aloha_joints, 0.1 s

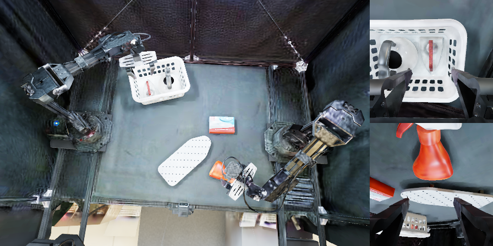R joints 52 0 31 -42 66 107, -170 -173 112, 37 47 -80, -82 57 -5, 59. L joints 46 -1 10 -4 80 -62, 231 212 181, -5 -4 -100, -29 96 -3, 61. Camera -266 -4 1051, 31 2 -95, 6 -100 0
[0.797, -0.015, 0.180, -0.071, 1.405, -1.081, 0.98, 0.909, -0.006, 0.545, -0.729, 1.146, 1.872, 0.95]

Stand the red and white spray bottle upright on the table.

[0.796, -0.015, 0.179, -0.070, 1.405, -1.082, 1.00, 0.979, -0.008, 0.612, -0.716, 1.090, 1.931, 0.97]
